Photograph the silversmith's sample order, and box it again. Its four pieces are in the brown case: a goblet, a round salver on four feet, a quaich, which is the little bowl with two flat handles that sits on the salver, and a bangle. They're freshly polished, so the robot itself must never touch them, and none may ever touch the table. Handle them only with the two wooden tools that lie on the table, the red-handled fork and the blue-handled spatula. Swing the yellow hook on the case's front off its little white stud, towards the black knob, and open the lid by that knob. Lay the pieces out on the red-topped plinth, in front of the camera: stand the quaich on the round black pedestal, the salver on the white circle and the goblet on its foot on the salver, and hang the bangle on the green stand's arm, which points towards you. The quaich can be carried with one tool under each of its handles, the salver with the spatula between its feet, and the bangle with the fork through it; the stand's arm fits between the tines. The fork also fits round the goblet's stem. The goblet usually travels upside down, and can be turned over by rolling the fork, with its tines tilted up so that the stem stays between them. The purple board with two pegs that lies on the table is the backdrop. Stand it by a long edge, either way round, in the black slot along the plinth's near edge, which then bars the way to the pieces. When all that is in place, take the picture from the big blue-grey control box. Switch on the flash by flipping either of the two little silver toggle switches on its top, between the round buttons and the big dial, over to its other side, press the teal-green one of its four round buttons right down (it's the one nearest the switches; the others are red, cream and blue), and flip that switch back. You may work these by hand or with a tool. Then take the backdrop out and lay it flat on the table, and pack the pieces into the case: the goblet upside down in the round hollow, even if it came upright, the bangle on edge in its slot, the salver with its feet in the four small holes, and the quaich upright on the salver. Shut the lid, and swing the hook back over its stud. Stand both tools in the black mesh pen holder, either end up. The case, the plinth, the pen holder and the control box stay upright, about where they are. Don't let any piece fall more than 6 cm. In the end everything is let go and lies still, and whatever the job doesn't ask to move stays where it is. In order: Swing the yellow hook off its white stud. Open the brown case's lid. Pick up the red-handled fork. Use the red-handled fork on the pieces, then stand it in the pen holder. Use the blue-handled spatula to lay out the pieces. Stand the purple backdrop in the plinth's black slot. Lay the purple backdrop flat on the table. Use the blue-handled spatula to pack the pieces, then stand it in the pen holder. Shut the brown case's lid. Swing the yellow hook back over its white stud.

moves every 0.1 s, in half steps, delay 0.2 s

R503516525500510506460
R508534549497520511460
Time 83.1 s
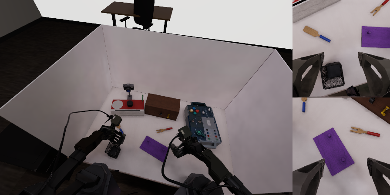C551 R543681314463576553586507551069 L462692329525589539411505546069

R511538558497524511473
R508534566500524511492
R501532571503524514500
R501526568504522513500
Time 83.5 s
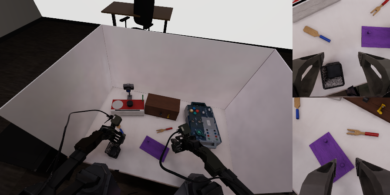C551 R543687323464575555591514540030 L462692329525589539411505546069

R503528569504524510500
R503530575506524508500
R503528572507522507500
R503528575510524504500
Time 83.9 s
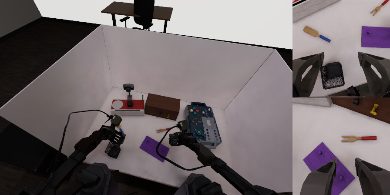C551 R544695333468574560594520526029 L462692329525589539411505546069

R503530578513524501500
R498526574513522498500
R497528572514522494500
R496528574515522496500
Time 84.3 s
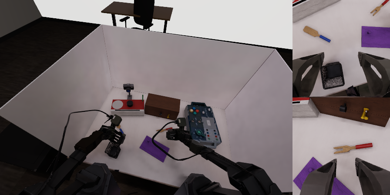C551 R545703345477571566597520513029 L462692329525589539411505546069

R497526569517520494500
R498526571518520490500
R497526572518522487500
R497520561517518488500
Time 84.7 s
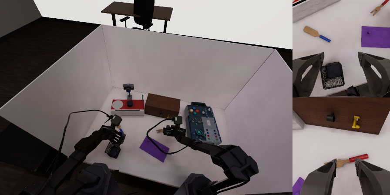C551 R546711356490567573599514501029 L462692329525589539411505546069

R495514557517516488500
R497512552517516488500
R495506548515514490500
R495500540514510491500
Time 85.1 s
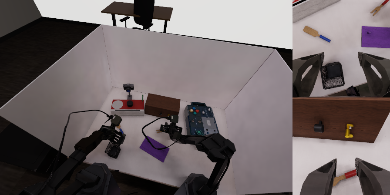C551 R546718365505562578599506489029 L462692329525589539411505546069

R495494537514508494500
R495490534514508494500
R495486528513506496500
R492486526511504497500
